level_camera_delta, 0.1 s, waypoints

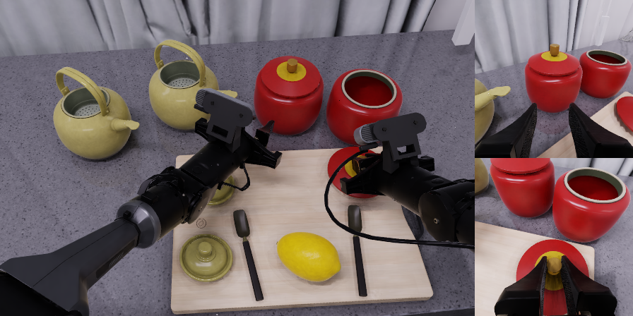R 207 577 420, -23 62 75, 95 0 30, 18. L 34 548 481, 49 29 82, 86 -1 -51, 39. Camera 641, 0 80 60, 100 0 0

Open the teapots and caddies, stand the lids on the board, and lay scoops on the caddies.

R499505500499501500486 L500500500500500500502
